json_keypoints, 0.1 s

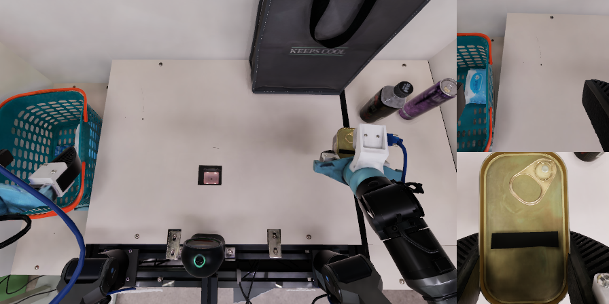R 261 -300 298, 52 -21 -83, -15 -98 15, 53. L 215 293 470, 75 0 -66, 2 -100 2, 94. Camera 122 -20 838, 27 0 -96, 0 -100 0
{"right": {"points": [197.8, -275.3, 396.9, 266.2, -264.1, 292.3, 255.0, -335.8, 303.0]}, "left": {"points": [124.7, 292.7, 548.8, 216.1, 236.1, 470.7, 213.7, 350.4, 468.7]}}

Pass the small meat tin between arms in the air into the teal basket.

{"right": {"points": [198.6, -238.0, 405.5, 273.9, -241.7, 310.6, 272.2, -273.7, 316.2]}}
